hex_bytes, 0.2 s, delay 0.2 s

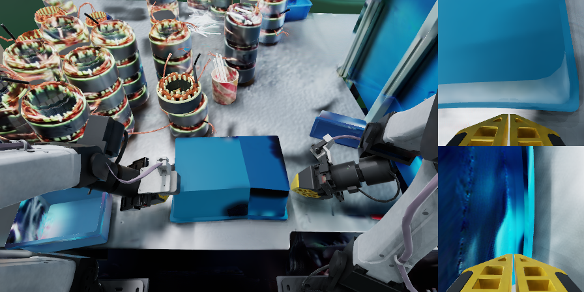R 188 525 309, -80 59 11, 59 81 -3, 0. L -116 523 289, 59 78 21, 4 23 -97, 0. Camera 569, 1 77 63, 100 -1 0

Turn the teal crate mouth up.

7DD7CE81C84D7E9824FFF84B7F880D7EF86C81BFF2
